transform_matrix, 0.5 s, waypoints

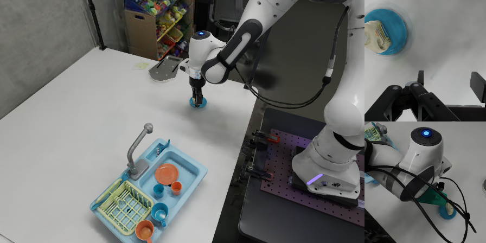R 525 -190 141, 1 -2 -100, -51 86 -2, 63. Camera 299 539 884, 24 -60 -76, -93 -38 0
matrix: -0.859 -0.513 0.008 0.525 -0.513 0.858 -0.018 -0.190 0.002 -0.020 -1.000 0.141; gripper: 0.063

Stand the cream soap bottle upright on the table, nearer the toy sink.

matrix: -0.718 -0.696 -0.004 0.555 -0.696 0.718 0.003 -0.327 0.001 0.005 -1.000 0.137
